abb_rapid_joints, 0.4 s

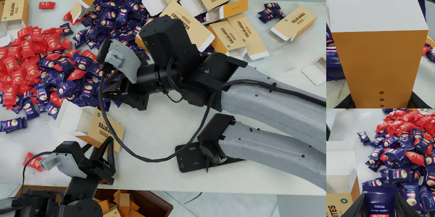R joints 41 41 26 -18 -27 -13, 149 -173 175, 27 83 -48, 94 -34 -5, 29. L joints -101 137 83 19 -73 -60, 64 -129 79, 90 -41 -16, -31 -84 44, 39. Camera -127 -236 610, 42 -9 -90, -20 -98 0
T_ROB_R: MoveAbsJ [40.8,41.2,25.7,-17.5,-27.0,-13.5], vmax, fine, tool0;
T_ROB_R: g_MoveTo 28.7;
T_ROB_L: MoveAbsJ [-100.6,137.2,83.5,18.9,-73.4,-60.1], vmax, fine, tool0;
T_ROB_L: g_MoveTo 39.4;

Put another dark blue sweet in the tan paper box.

T_ROB_R: MoveAbsJ [64.9,44.0,30.3,-15.2,-6.4,2.8], vmax, fine, tool0;
T_ROB_R: g_MoveTo 24.6;
T_ROB_L: g_MoveTo 37.1;
